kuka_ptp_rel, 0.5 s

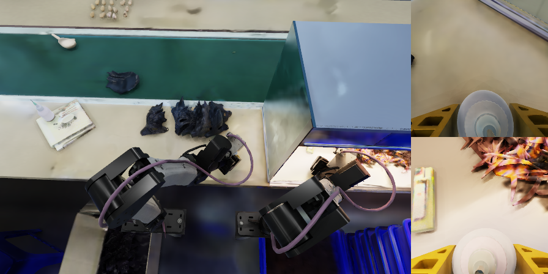R joints -58 71 18 9 -19 -17, 202 -412 40, 64 -40 -66, -53 -85 -1, 44. L joints -48 86 26 19 -1 0, 239 -71 35, 52 -55 -66, -73 -68 0, 40. Camera -82 13 810, 44 2 -90, 4 -100 0

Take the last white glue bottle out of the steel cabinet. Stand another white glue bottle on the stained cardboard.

R: PTP_REL {A1 -0.72, A2 -18.55, A3 1.15, A4 -18.84, A5 0.84, A6 2.19}
R: GRIP(41.1)
L: PTP_REL {A1 6.86, A2 -14.57, A3 -1.56, A4 -11.21, A5 1.79, A6 1.26}
L: GRIP(37.8)
